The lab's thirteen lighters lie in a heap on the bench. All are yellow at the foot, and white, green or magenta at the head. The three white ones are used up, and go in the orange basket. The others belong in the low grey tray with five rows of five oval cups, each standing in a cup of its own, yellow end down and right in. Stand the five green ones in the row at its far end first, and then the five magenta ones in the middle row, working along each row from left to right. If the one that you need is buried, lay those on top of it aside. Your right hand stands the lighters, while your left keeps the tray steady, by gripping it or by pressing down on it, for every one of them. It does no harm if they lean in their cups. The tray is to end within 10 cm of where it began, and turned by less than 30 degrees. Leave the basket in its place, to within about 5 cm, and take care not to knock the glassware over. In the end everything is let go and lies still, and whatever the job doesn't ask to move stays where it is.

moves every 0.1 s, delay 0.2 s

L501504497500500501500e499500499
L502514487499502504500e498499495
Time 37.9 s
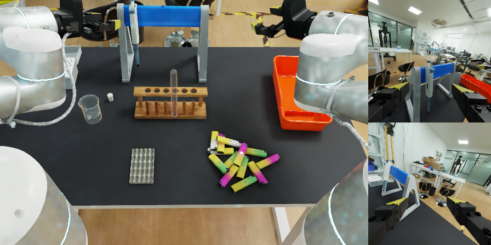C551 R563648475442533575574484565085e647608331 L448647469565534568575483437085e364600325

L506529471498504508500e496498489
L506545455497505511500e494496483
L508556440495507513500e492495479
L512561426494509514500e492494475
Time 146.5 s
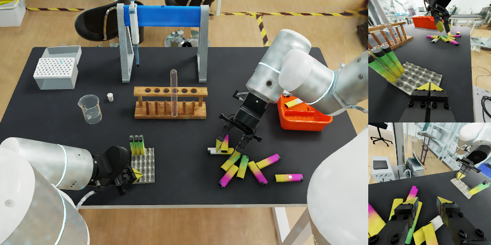C551 R533704385450565443416479550041e619567359 L472713373563571532544501410000e358608305

R517504506492510491500e485490506
R511504504496506494500e491494504
R505502501498503497500e496498502
R502501500
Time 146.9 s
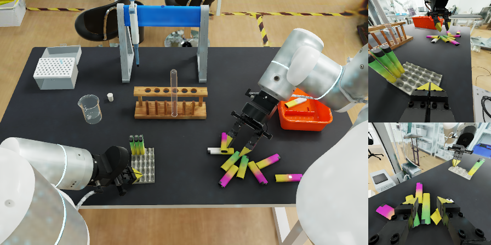C551 R541705388449565444425499567041e612561362 L472713373563571532544501410000e358608305

hold
hold
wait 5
R498506499500500500489
R497511497499500500489
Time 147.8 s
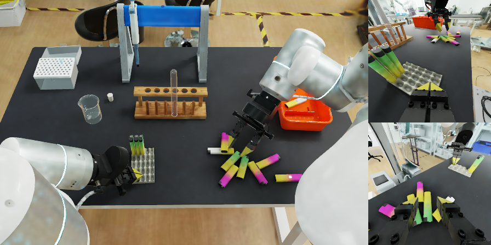C551 R541705388449565444427501568041e611561362 L472713373563571532544501410000e358608305

R496514496499499500493
R496515496
R497511498
R498507497
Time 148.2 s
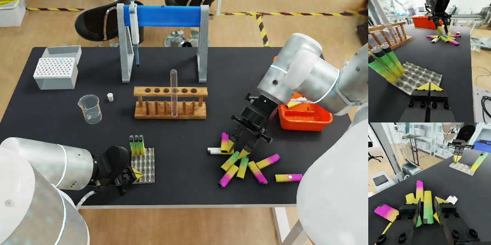C551 R540709387449565443426502568031e610563364 L472713373563571532544501410000e358608305

R499505499
R498504499
R498504500
R498504500
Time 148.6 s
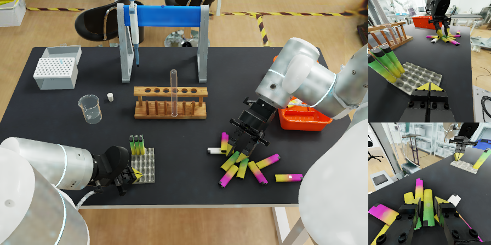C551 R540712386449565443426502568031e609565366 L472713373563571532544501410000e358608305

R498505499
R498505499
R498503499
R499502500
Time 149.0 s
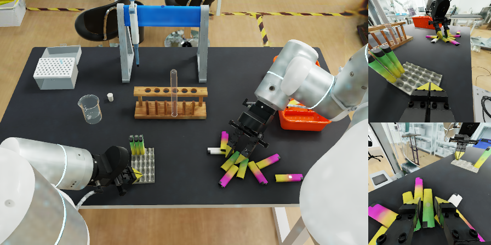C551 R539714386449565443426502568031e609566366 L472713373563571532544501410000e358608305

R499501501500500500481
R499501501500500500481
R499500501500500500489
R499500500500500500492
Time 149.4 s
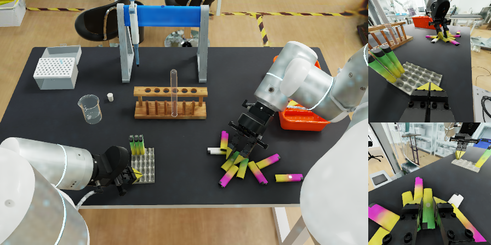C551 R539714386450565443426502567022e609566367 L472713373563571532544501410000e358608305

R500500500500500500492
R500500500500500500492
R499496500
R500492500
R500482500
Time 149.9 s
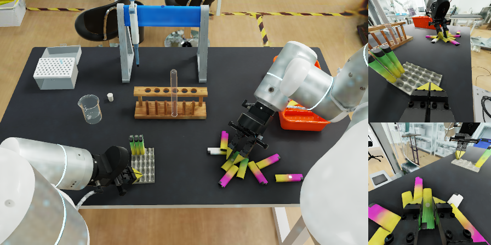C551 R539714386450565443426502568020e609566366 L472713373563571532544501410000e358608305

R500474500
R499468501
R498466502
R498465502
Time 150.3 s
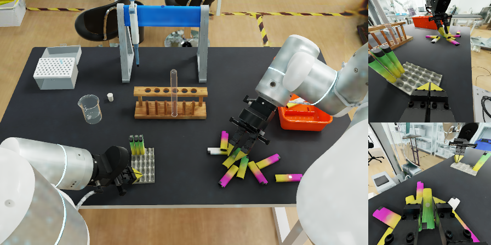C551 R540708386450565442426503567020e610561364 L472713373563571532544501410000e358608305

R498465501
R498478501
R498491501
R498498499
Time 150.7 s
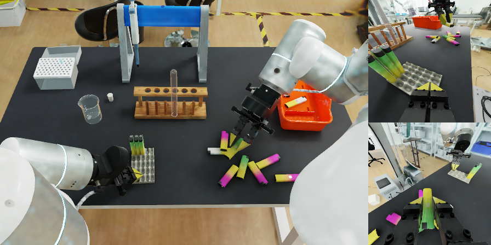C551 R540696386450565443426503568020e612554358 L472713373563571532544501410000e358608305

R499498498
R499498499
hold
hold
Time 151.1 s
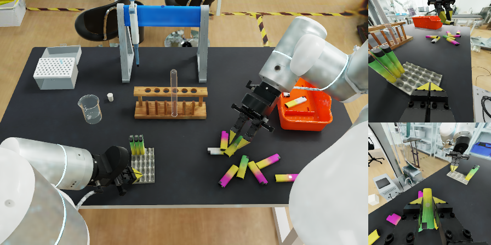C551 R539695386449565443426502568020e612553357 L472713373563571532544501410000e358608305

hold
R499500499501499501490e502500499
R496500497503496503490e506504497
R492499495505492507490e513509496
R487498494508488510490e519515494
R484497493511485513490e524520492
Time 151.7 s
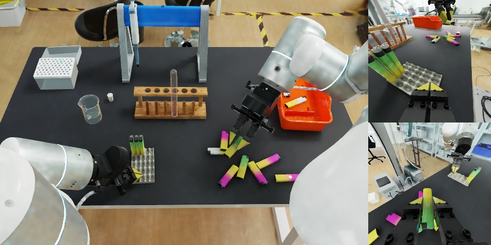C551 R538695385450565442423499564020e614555356 L472713373563571532544501410000e358608305

R481496494514483516490e528526490
R479497493516481518490e530532489
R476498493518478520490e531539488
R475499495520477521490e531546486
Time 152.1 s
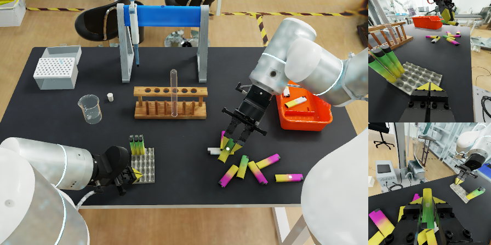C551 R533694381452566442413474542020e623563353 L472713373563571532544501410000e358608305

R474500498522476522490e530553485
R473502501524476523490e528558483
R472504504526477523490e524563482
R471505506527478522490e519567480
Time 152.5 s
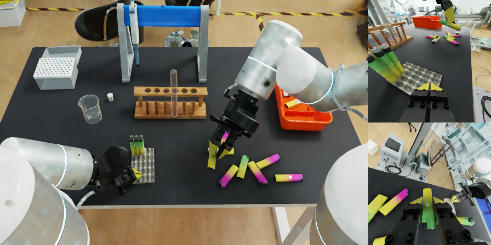C551 R523695378453569445418442497020e634582348 L472713373563571532544501410000e358608305

R469506508527479521490e513570480
R466506511527480520490e506572480
R465506513528481518490e500573480
R465506516528483516490e494572479
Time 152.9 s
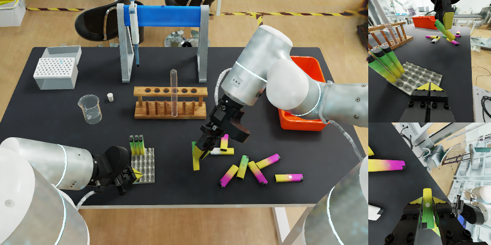C551 R511699379450575456448434446020e641608341 L472713373563571532544501410000e358608305

R465505517527484515490e488569480
R465504518525485513490e483566480
R466503518523488511490e479561481
R467502519522490510490e476555482
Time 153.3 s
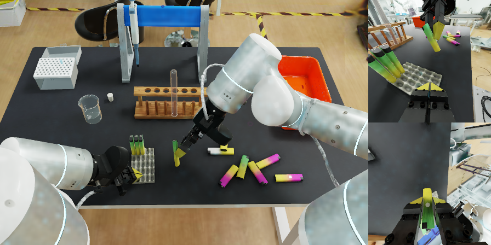C551 R498703385444578473480456413020e638635333 L472713373563571532544501410000e358608305

R470502517520491508490e475549483
R473501515517493506490e475542485
R477499513514495505490e477535487
R482499511511496504490e481527490
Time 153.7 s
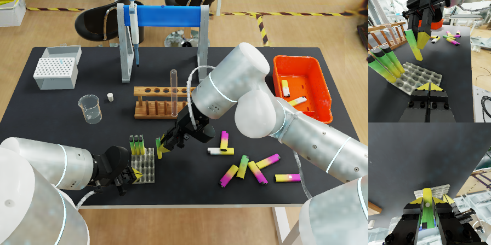C551 R485704392438578488499484401020e629656327 L472713373563571532544501410000e358608305

R487499508508497503490e485520492
R492500505504498501490e490512496
R497500502e495505498
R499500502
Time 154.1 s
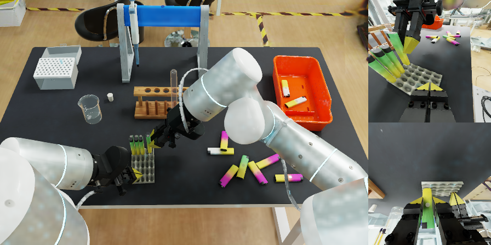C551 R479704395435576495506499400020e622666323 L472713373563571532544501410000e358608305

R500500502
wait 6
R498501500
R497502500
R496503500
R496503500
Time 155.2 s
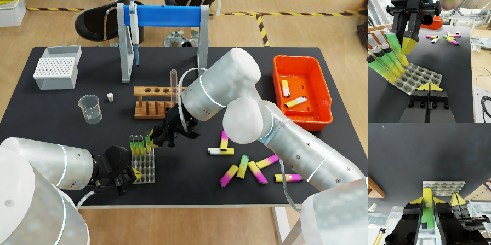C551 R478704396435576496506500400020e621667323 L472713373563571532544501410000e358608305

R497502499
R498502499
R498503499
R498503499
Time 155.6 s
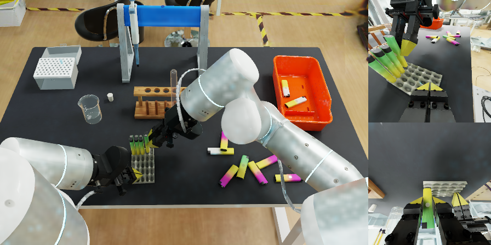C551 R478705396435576496506500400020e620668323 L472713373563571532544501410000e358608305

R499502499
R499502499
R499503499
R499503499
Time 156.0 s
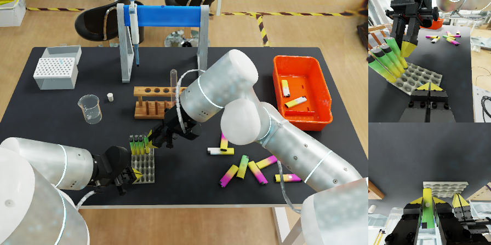C551 R477706396435576496506500400020e620668323 L472713373563571532544501410000e358608305

R500503499
R500504499
R500505499
R500506498
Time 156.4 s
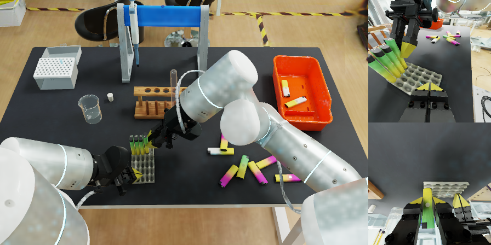C551 R477706396435576496506500400020e620669323 L472713373563571532544501410000e358608305

R500500500
hold
hold
hold
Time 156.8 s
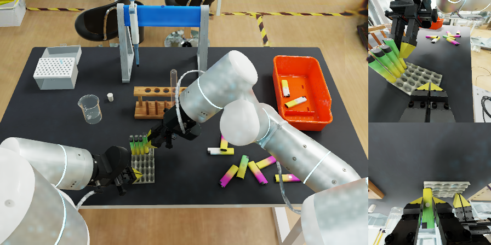C551 R477706396435576496506500400020e619669323 L472713373563571532544501410000e358608305

hold
R500499500
R500498500
R501498499
R502499498
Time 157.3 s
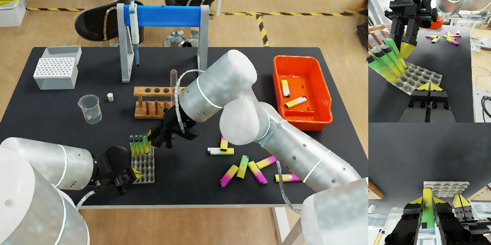C551 R477706396435576496506500400020e619669324 L472713373563571532544501410000e358608305

R501499498
hold
R500500499
R500501499
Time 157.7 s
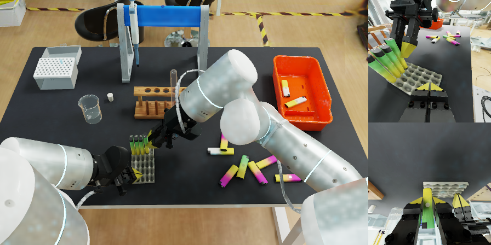C551 R477706396435576496506500400020e620668324 L472713373563571532544501410000e358608305

hold
R499502499
R499502499
R499503499
R499503500
R500504500
R500504500
R499504500
R499504500
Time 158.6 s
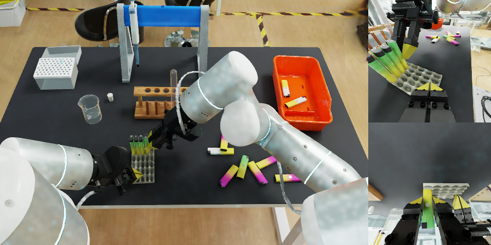C551 R477707396435576496506500400020e620669323 L472713373563571532544501410000e358608305

R499502499
hold
hold
hold
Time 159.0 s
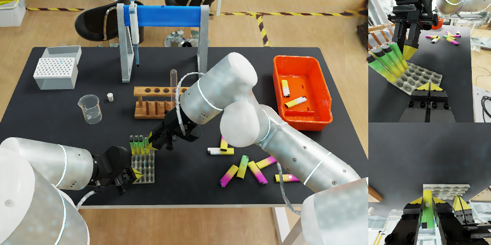C551 R477708396435576496506500400020e619669323 L472713373563571532544501410000e358608305

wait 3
R500501500501500501514
R500501500501500501510
R500501499500500500506
hold
R500498501
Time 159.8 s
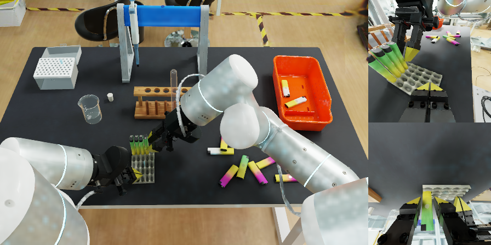C551 R477709396435576496506500400030e620669322 L472713373563571532544501410000e358608305

hold
R504493501
R509488501
R511486502
R509487502
R508488502
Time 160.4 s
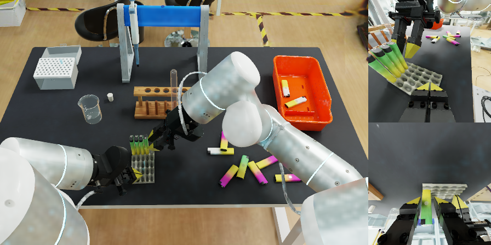C551 R479706396435576496507500400030e621668322 L472713373563571532544501410000e358608305

R508487502
R510476502500501500512
R511465502500501500512
R506473503501500501508
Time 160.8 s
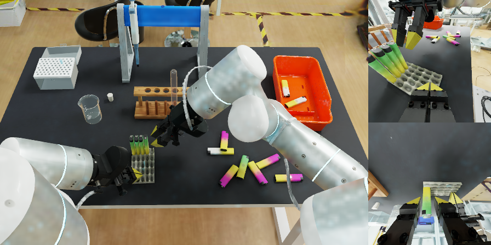C551 R482701396435576496506500400032e623665322 L472713373563571532544501410000e358608305

R502487503
hold
hold
hold
